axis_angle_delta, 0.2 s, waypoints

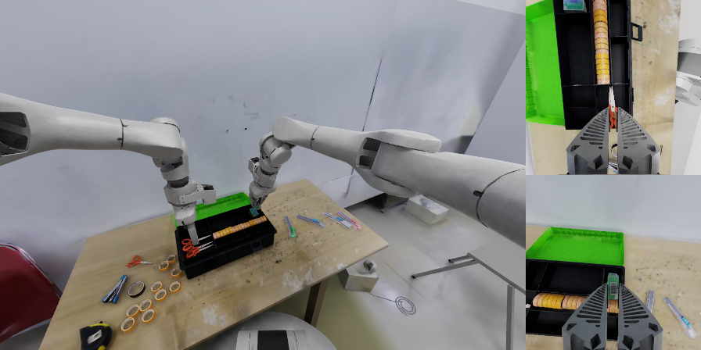R 533 51 156, 39 18 -90, 50 -87 3, 23. L 356 265 137, 1 0 -100, -91 -40 -1, 16. Base. Camera -120 26 672, 87 0 -50, -1 -100 -1

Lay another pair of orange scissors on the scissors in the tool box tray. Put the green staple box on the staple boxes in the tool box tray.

right position: 1.0 1.2 -3.0; rotation: 0.65 -0.13 -0.75 4.3; gripper: 1.9
left position: -0.4 0.2 -3.2; rotation: 0.74 0.42 0.52 0.9; gripper: 1.3
base: 0.0 0.0 0.0
